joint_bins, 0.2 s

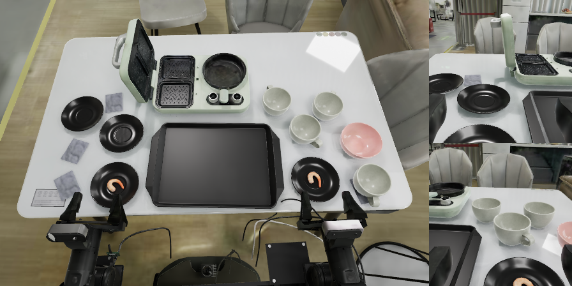R joints 1 -2 3 -1 8 0, 181 -286 180, 99 1 -11, 2 -100 5, 84. L joints -3 -3 3 3 6 -4, 184 287 188, 100 -3 -6, -3 -100 0, 84. Camera 7 -13 856, 44 1 -90, -1 -100 -1

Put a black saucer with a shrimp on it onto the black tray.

127 137 123 128 130 127 165 126 132 127 131 132 129 132
